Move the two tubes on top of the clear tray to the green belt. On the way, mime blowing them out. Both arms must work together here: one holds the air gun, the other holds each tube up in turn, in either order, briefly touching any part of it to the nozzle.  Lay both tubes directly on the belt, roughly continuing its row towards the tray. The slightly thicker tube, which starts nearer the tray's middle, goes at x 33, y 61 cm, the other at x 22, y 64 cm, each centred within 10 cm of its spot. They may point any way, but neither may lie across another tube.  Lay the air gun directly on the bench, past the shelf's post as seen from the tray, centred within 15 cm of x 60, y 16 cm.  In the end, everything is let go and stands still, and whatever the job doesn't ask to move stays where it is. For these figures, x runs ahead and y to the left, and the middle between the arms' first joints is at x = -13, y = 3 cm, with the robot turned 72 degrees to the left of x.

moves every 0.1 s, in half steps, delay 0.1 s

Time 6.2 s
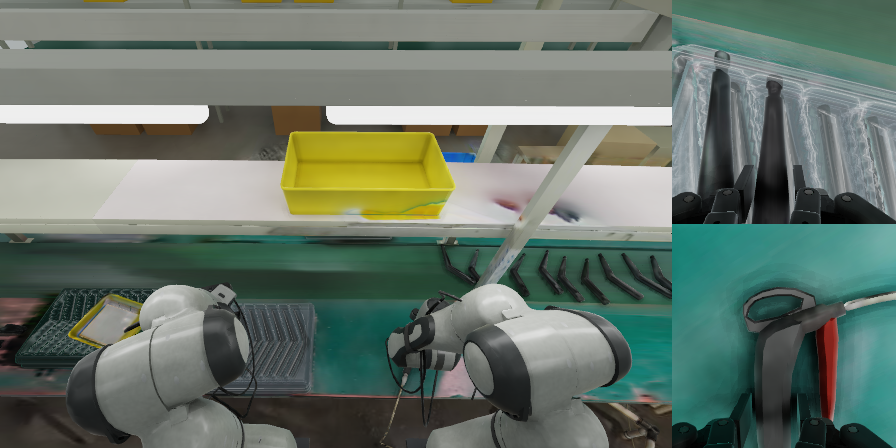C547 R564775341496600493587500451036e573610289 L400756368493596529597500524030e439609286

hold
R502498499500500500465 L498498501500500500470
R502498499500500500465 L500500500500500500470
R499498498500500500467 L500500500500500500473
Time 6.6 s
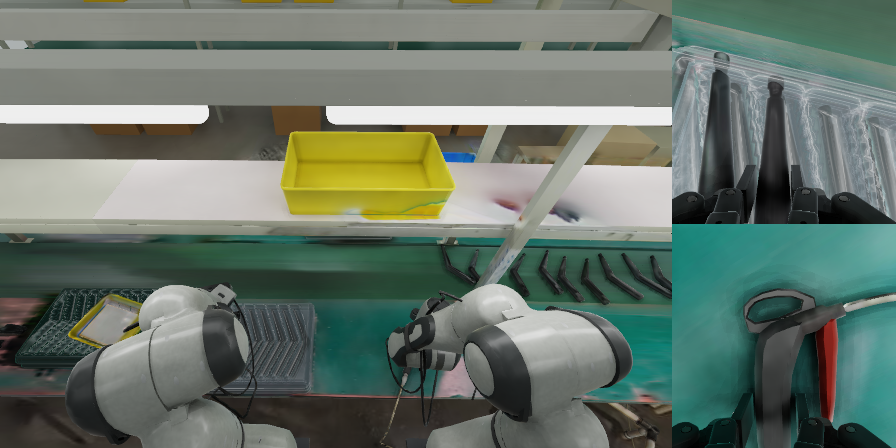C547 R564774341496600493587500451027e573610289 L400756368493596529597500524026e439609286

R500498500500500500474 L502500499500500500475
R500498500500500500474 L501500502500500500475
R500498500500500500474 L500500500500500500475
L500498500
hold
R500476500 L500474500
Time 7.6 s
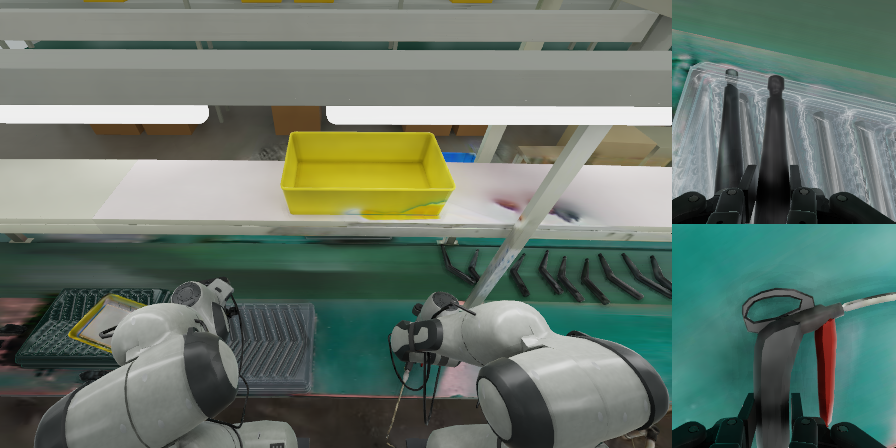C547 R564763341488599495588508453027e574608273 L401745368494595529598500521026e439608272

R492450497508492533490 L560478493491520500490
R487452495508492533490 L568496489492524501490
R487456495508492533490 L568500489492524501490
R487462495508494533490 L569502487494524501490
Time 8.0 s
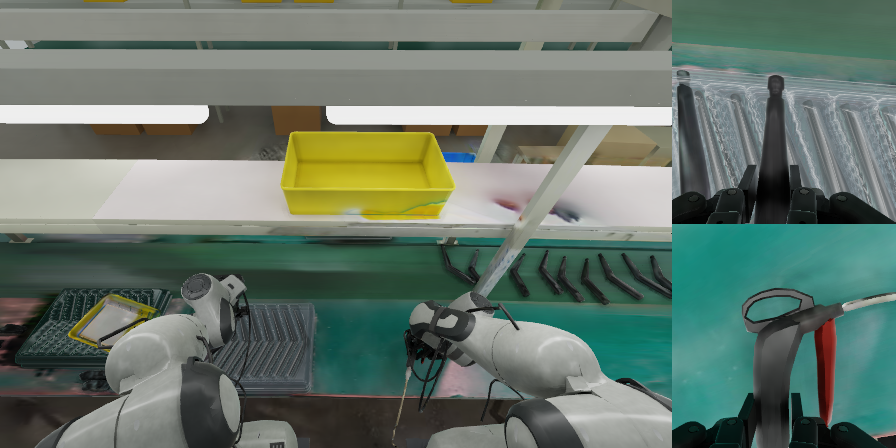C547 R562753341464593499585533459027e579607260 L415742366498597524600501505026e442607264

R488464497508494532490 L568502489494524501490
R484466494508492533490 L568500489494524501490
R483468492508492533490 L568502489493524499490
R482474493508494533490 L568500489495524498490
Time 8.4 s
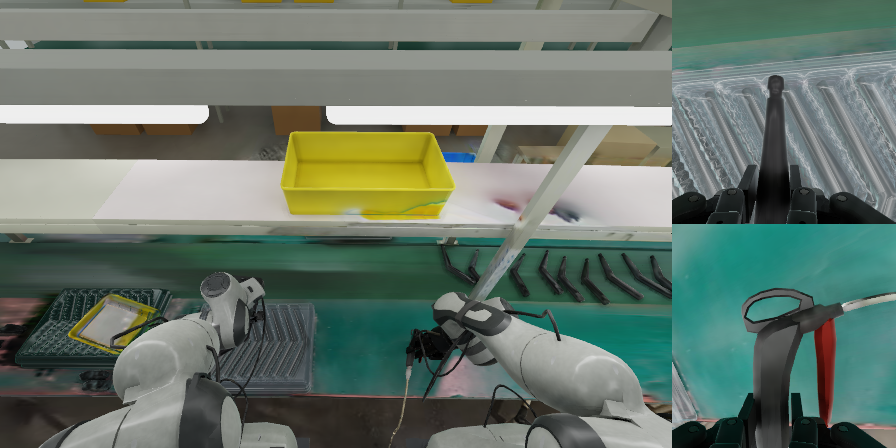C547 R559746339443582502577554466027e583608255 L429743364501598519599502486026e442607260

R482476493508494532490 L569502489495524498490
R481478491508492532490 L569502489497524499490
R482480493506492532490 L570502490497524499490
R480480494506492532490e503496547 L568502489497524499490
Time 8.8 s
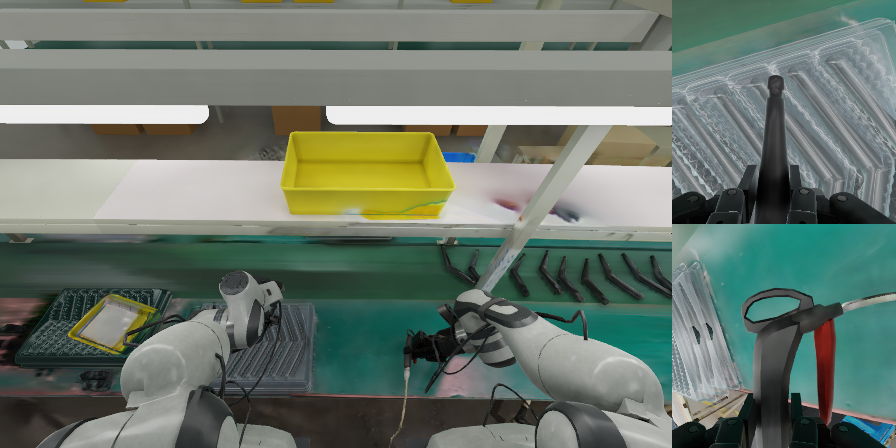C547 R554741337425566503563573473027e586608258 L443743362505599516595501468026e442608259

R482480493508492532490 L568502489497524499490
R481478491508494532490 L568502489498524496490
R484478489508494533490 L569502489498524496490
R483480490506492532490 L569504489498524496490
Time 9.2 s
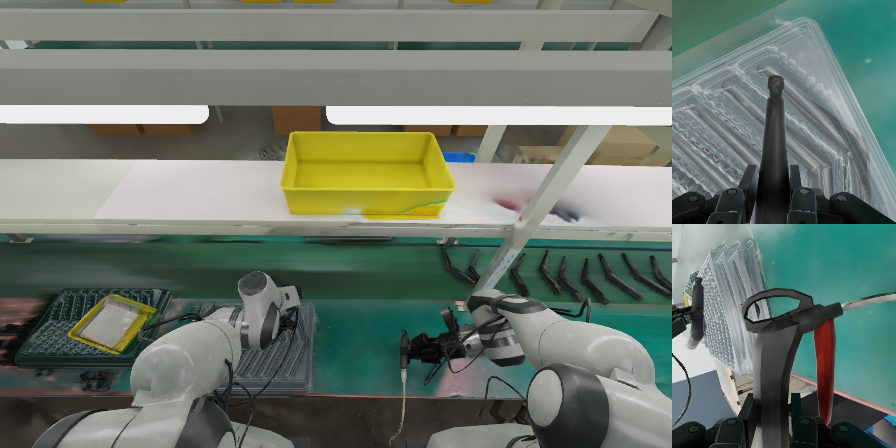C547 R549736334411546502545587482027e587608269 L457744360508599514588499452026e441608259

R483482492506492532490 L570502490499524498490
R482482493508492532490 L570504490499526498490
R483480490508494532490 L568506491501524497490
R483480490506492532490 L567506494502524495490
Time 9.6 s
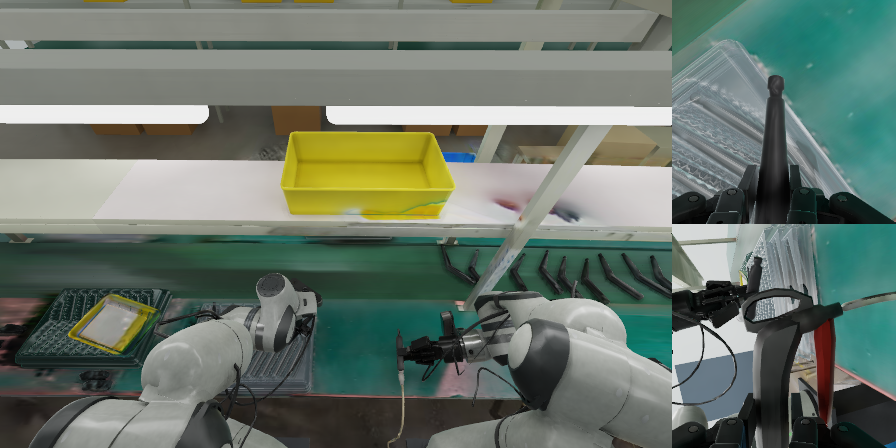C547 R545731332403524499524596489027e587610284 L471744358512599512577499436026e441608261

R481480491506492532490 L568506491502524495490
R483484492506492532490 L568506491502524495490
R483482490507492530490 L569506493503524497490
R485482491505494526490 L567506494503524497490
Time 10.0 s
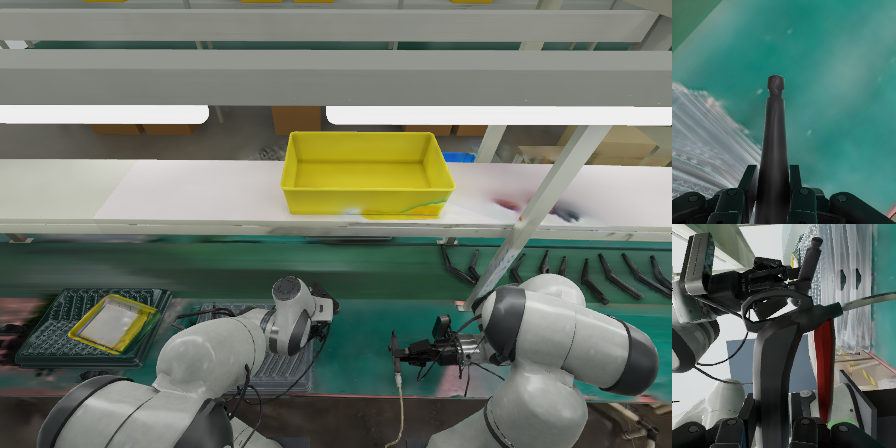C547 R541727330400501494502600495027e585615301 L485745355517598511564498423026e441607265

R489484494504496524490 L569506493502524495490
R490488493505496520490 L569506493502524495490
R493492494504494518490 L568506491504524494490
R494494496501496513490 L569506493504524494490
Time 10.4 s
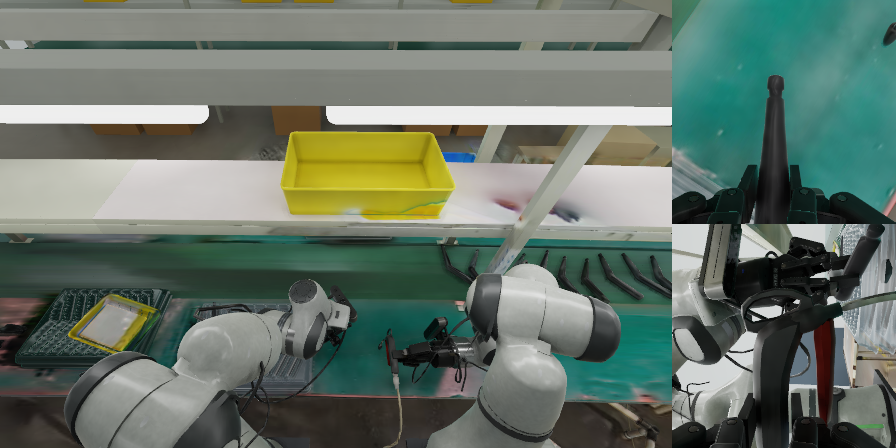C547 R539723328401487490487599499027e585621311 L499746353521597510549498413026e444607270

R497494497500498511490 L568506491502524495490
L540506497501512497490
L535504500501510497490
L533502496503514497490
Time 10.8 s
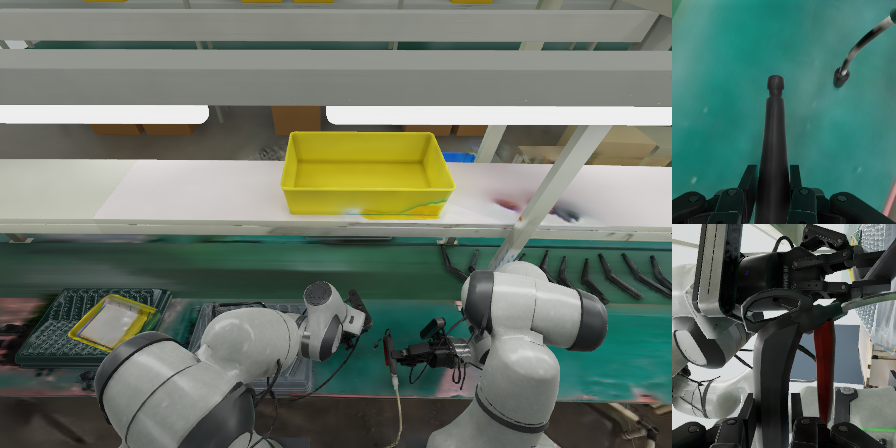C547 R538722328402483489483598499027e585623314 L509747352525596509538499407026e448607274

L543504494501514497490
L528506499502508499490
L519504503502508499490
L519500498501508497490
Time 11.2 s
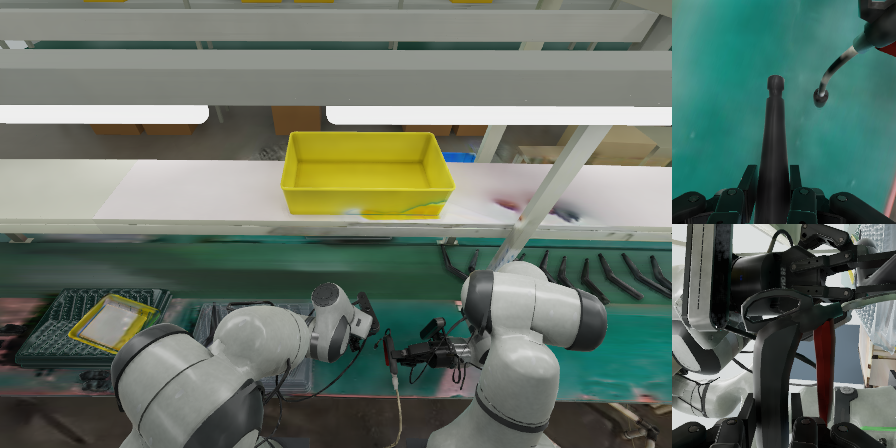C547 R538723328402482490482598499027e585623315 L515748351527596508530500404026e450607276

L523502496501506497490
L519504498500506500490
L516504502502506499490
L516502502
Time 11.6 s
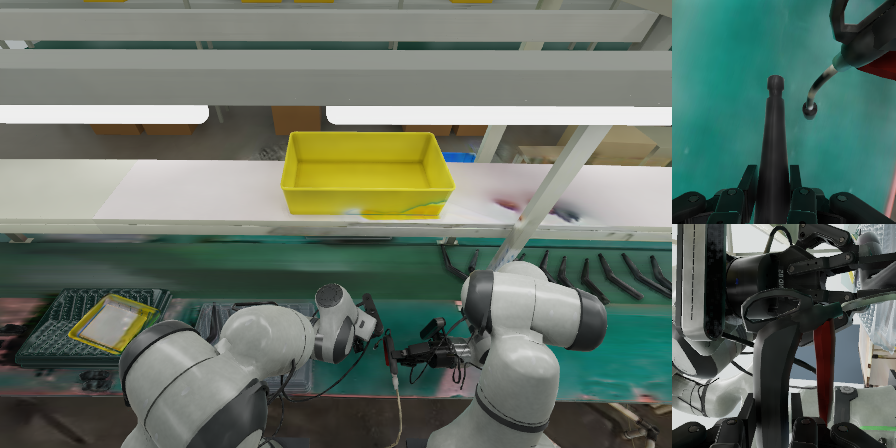C547 R538723328402482489483598499027e585623315 L519748351528596507525500403026e451608277

L516502497499504498490
L514502498
L509502500
hold
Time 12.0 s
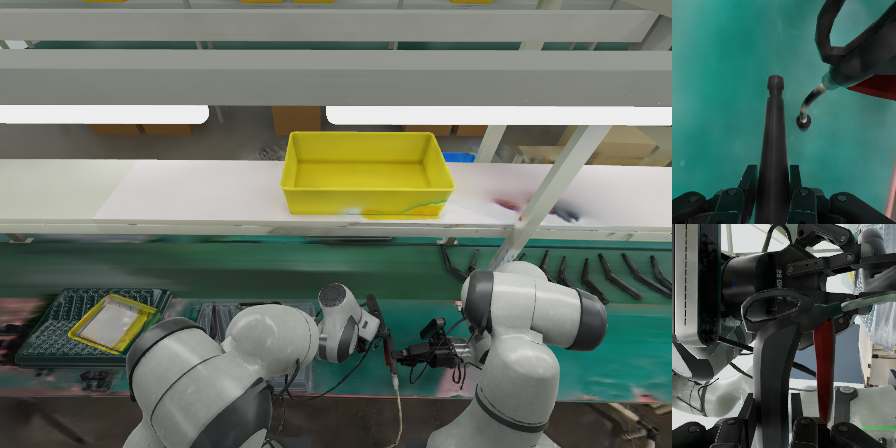C547 R538723328402482489483598499027e585623315 L521748350528596507523500403026e453608277

hold
hold
hold
L501500493
L503500488
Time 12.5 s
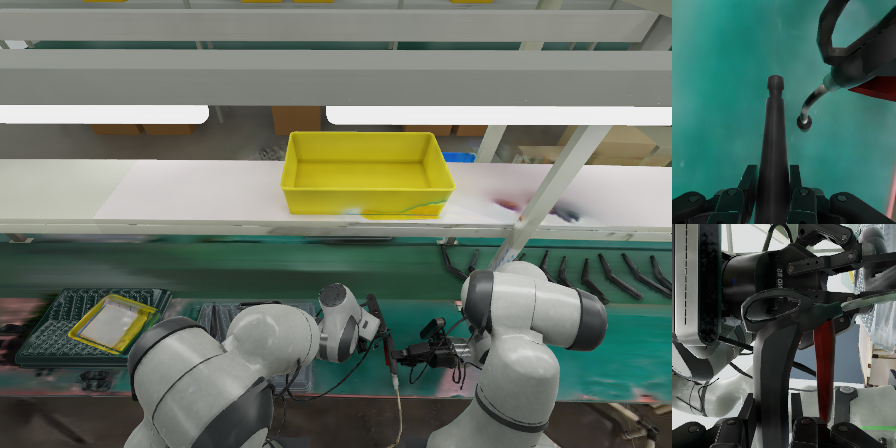C547 R538723328402482489482598499027e585623315 L521748350528596506523500403026e453608277

L503500483
L501498488
L500498489
L501498488
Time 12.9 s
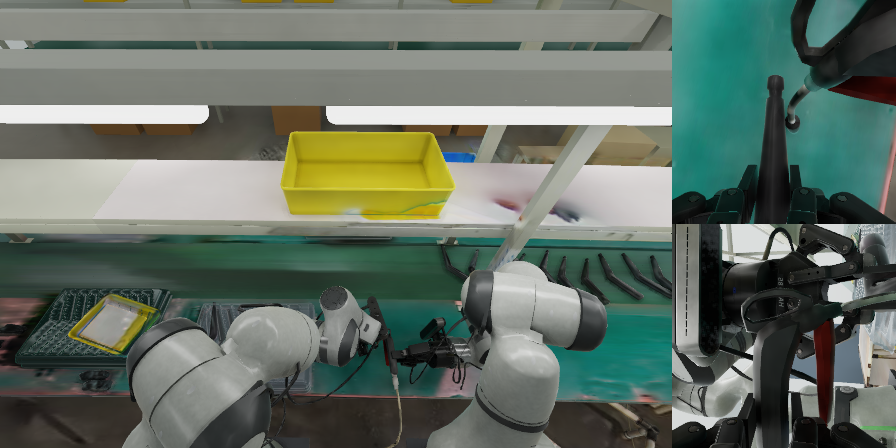C547 R538723328402482489482598499027e585623315 L522748348528596506523499403026e452608277

L502498490
L501498493
L501498493
L501498493
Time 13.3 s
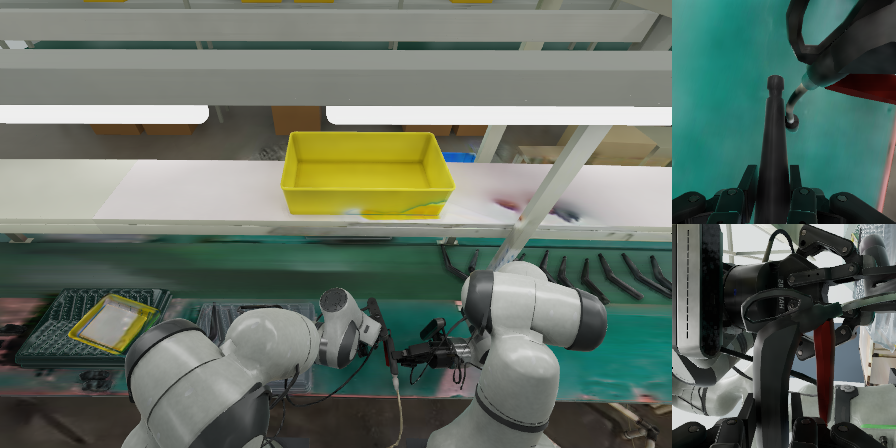C547 R538723328402482489482598498027e585623315 L522748347529596507524500403026e452608276

L501498493
L501498493
L501498493
L501498493
L502498495
L499504522500498500490
L494512551500492500490
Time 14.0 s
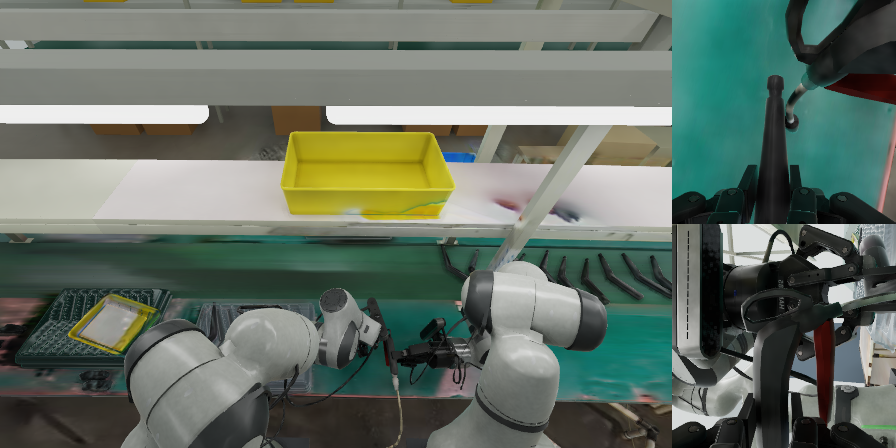C547 R538723328402482490482598499027e585623315 L522748348529596507524500403026e454608278

L491520572500488500490
R499500494 L492522576500488500490
R500500496 L501518570500486500490
L505518570500484500490
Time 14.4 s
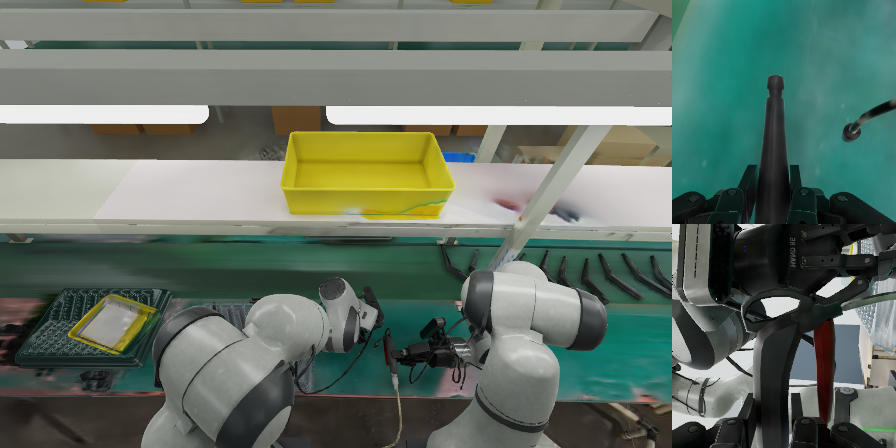C547 R538723328402482489482598499027e585623315 L520752362528596509533500406026e461610285

L510522570500482500490
L516524570500480500490
L521524567502478499490
L525526566503476501490
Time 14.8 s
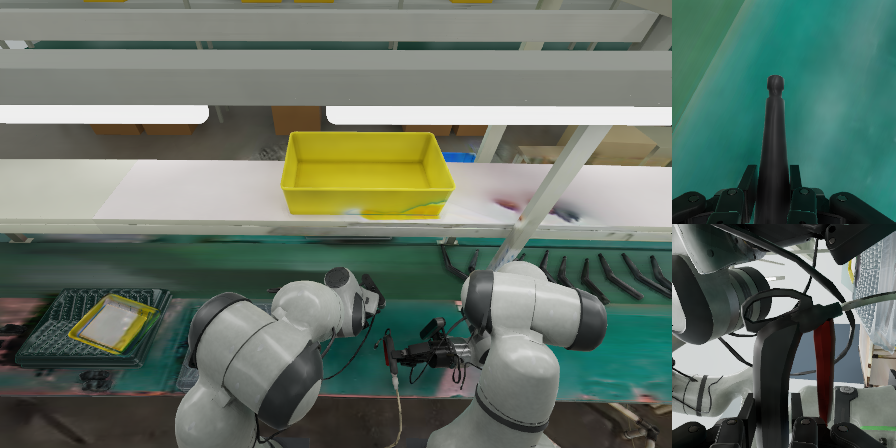C547 R538723328402482489482598499027e585623315 L523756376526596513546499411026e470615293

L526526563500474500490
L529526564500474500490
L528524567500476500490
L527524565501476502490
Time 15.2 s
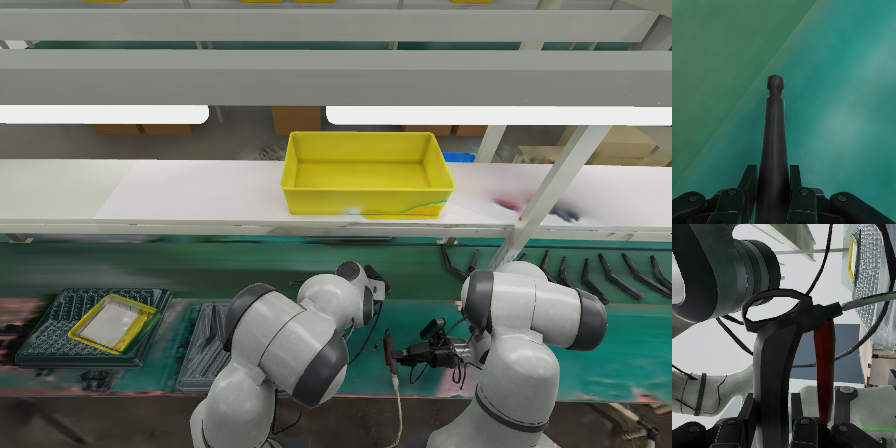C547 R538723328402482489483598499027e585623315 L529762388524595518562499422026e480622300

L530524561501476502490
L532522562501478502490
L536518561500480500490
L536516561500480500490
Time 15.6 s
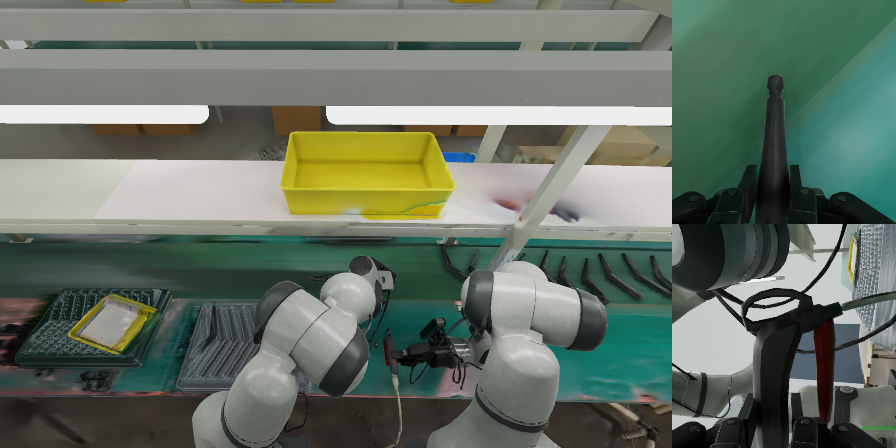C547 R538723328402482489483598499027e585623315 L536766400520595522574500433026e489630305

L541512558501482502490
L544510555499482503490
L550506552499484503490
L548504553501486502490
